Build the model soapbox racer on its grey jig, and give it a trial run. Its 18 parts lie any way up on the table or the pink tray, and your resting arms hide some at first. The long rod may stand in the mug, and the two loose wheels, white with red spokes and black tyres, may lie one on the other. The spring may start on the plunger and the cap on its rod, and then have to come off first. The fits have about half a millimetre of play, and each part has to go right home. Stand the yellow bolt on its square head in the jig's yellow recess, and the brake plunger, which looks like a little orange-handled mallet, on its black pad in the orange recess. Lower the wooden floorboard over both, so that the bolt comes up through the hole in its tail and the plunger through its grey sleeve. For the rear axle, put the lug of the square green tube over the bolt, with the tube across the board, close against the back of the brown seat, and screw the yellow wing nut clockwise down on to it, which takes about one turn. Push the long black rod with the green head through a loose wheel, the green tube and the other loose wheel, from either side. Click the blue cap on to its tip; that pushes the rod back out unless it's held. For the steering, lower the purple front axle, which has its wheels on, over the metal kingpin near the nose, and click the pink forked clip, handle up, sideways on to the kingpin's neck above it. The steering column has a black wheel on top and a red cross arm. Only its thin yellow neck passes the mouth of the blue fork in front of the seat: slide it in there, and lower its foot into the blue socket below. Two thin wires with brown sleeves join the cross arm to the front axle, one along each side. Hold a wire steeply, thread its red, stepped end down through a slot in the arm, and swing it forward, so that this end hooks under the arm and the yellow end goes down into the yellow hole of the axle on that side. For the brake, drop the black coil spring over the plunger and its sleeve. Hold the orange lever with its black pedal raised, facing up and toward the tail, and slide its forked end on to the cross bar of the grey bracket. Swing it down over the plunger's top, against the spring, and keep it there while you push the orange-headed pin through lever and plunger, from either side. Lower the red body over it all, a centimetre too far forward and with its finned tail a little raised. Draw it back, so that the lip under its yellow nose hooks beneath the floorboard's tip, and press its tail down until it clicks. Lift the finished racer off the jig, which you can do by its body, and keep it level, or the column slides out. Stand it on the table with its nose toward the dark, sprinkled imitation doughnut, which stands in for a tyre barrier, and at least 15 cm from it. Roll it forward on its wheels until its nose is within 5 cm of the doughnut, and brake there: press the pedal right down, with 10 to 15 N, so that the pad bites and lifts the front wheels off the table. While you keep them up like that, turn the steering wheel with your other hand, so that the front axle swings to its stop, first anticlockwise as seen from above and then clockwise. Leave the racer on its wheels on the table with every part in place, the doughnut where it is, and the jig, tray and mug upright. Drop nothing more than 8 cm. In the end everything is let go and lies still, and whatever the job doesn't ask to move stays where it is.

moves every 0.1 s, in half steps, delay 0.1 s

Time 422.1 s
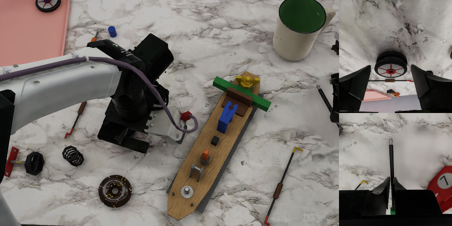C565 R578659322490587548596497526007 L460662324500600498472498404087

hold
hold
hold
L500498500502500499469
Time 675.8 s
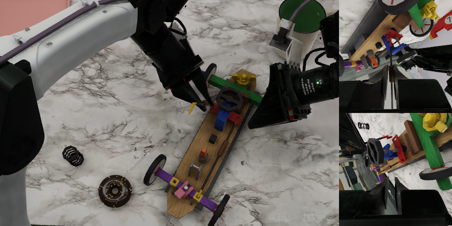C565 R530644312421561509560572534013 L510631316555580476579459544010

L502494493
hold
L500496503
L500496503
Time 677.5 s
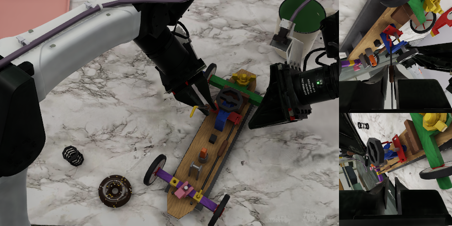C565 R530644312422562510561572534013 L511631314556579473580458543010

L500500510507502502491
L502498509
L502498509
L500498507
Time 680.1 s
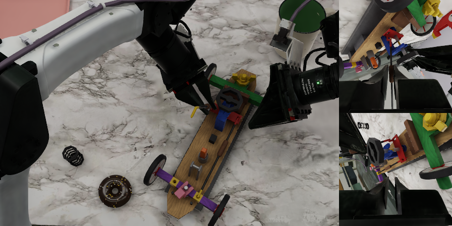C565 R530644312422562510561572534013 L511632315554581475581459541010

L502506509
L503506510
L504506512
L502506513
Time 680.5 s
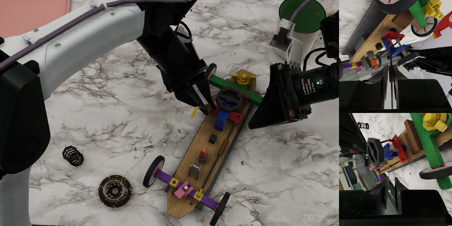C565 R530644312422562510561572534013 L511633315553581474582459541010

L503502510
L503500510
L502498509
L502498509
L502498509
L503498508
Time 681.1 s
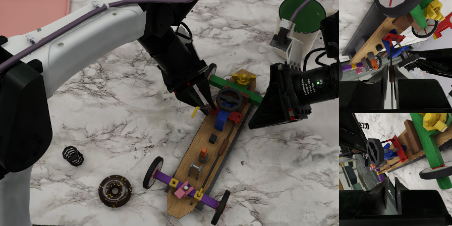C565 R530644312422562510561572534013 L511634316553581474582459541010

L502498506
L502498503
hold
hold
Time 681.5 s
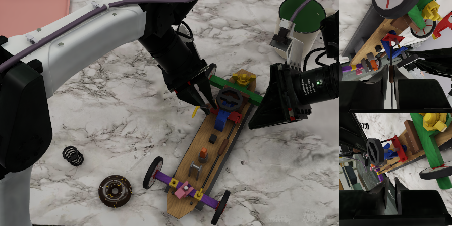C565 R530644312422562510561572534013 L511634316554581475581458540010

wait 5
L501498502500496500491
L504498502
L506498501499490498491
L505498496499488498491
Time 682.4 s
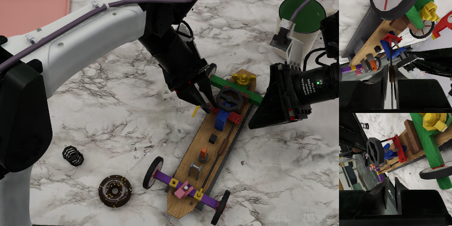C565 R530644312422562510561572534013 L512634317554580476581457540010

L505498494499484498491
L505494494500482497491
L504488495505484496491
L502490496508486497491
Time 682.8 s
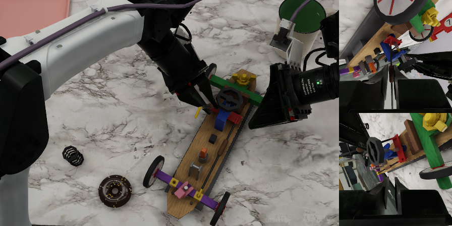C565 R530644312422562510561572534013 L512635317556580478578458545010

L500492497512490496491
L500494497515494494491
L501496494518496494491
L500496493520496493491
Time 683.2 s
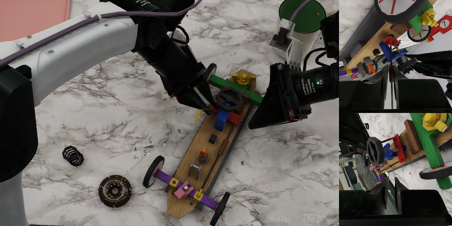C565 R530644312422562510561572534013 L512636316559579482576454547010

L500496493521496494491
L500496493519498496491
L501496494519498496491
L499498496519498496491
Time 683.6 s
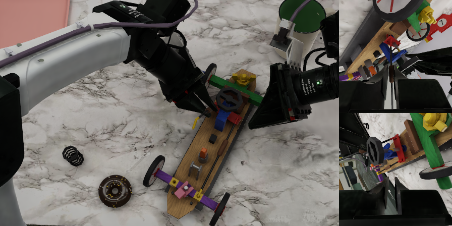C565 R530644312422562510561572534013 L512636315562578488574448544010

L498498494521498494491
L500498493521498494491
L500500493521498494491
L497500492519498496491
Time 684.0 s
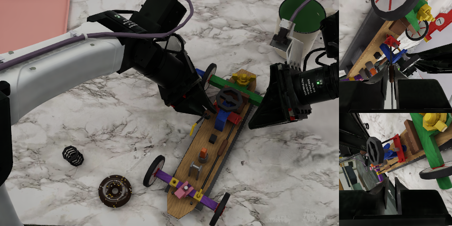C565 R530644312422562510561572534013 L511637314564576493572443540010

L497500492516498498491
L497496492512498499491
L497496492510498500491
L497494492508498501491
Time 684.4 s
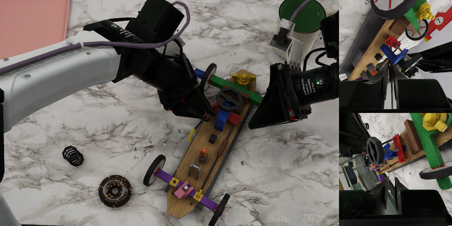C565 R530644312422562510561572534013 L511638313566575496571440537010

L497494492507498502491
L498494494507498502491
L497494492506498501491
L498494494506498501491
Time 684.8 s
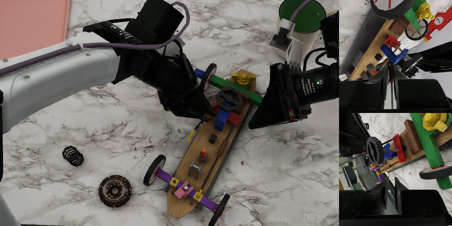C565 R530644312422562510561572534013 L511638313566575497571440537010

L496494495
L499494498
hold
hold
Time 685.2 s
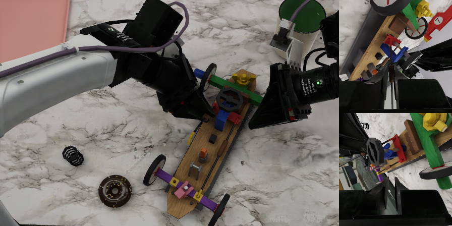C565 R530644312422562510561572534013 L510638313566575499571439535010

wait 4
L500502500
L498502501500502500491
L497502502503504500491
L497502502503506500491
L494504502504508499491
L494504502504508499491
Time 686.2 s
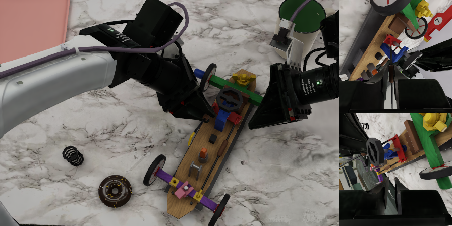C565 R530644312422562510561572534013 L510638312566575499571439535010

L494504502506510498491
L496504501506510498491
L496506501505510496491
L496506501505510496491
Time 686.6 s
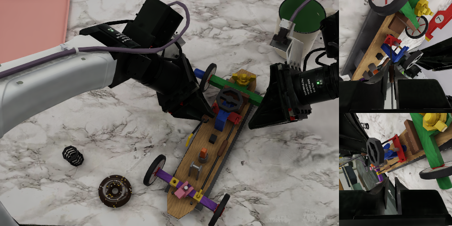C565 R530644312422562510561572534013 L510638312566575499572438532010

L496506501505510496491
L497504500505512496491
L498504501504510495491
L497504502504508495491
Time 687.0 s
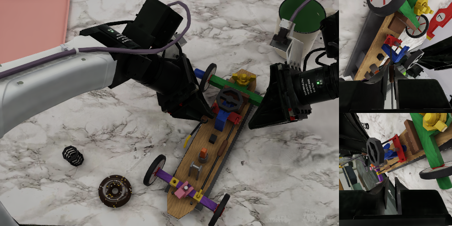C565 R530644312422562510561572534013 L510639312566575499572437528010

L500504500505508494491
L500506497505506494491
L500504497507506492491
L502500499507504492491
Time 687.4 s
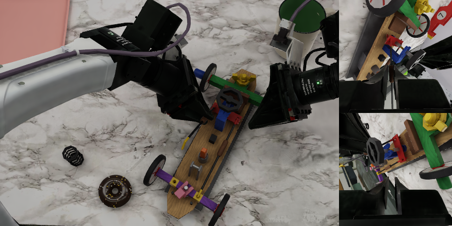C565 R530644312422562510561572534013 L509640312567574499572436525010

L503492500508504491491
L503488500510502493491
L502488499511502492491
L500490500511502492491
